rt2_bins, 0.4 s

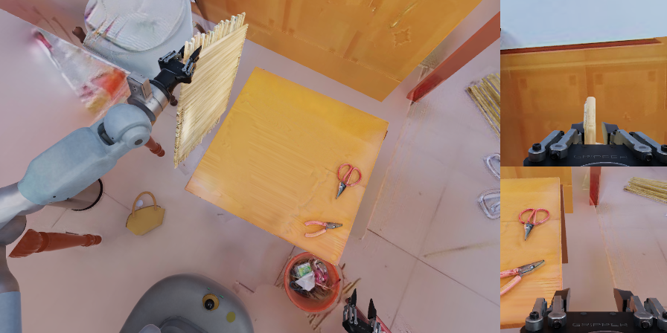R 456 -405 154, 79 -5 -62, -6 -100 0, 50. L 830 338 396, 99 3 -17, 1 -100 -9, 22. Camera 460 -28 958, 23 13 -96, 47 -88 0

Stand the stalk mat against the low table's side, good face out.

0 128 128 128 128 128 128 133 126 122 90 134 128 128 255
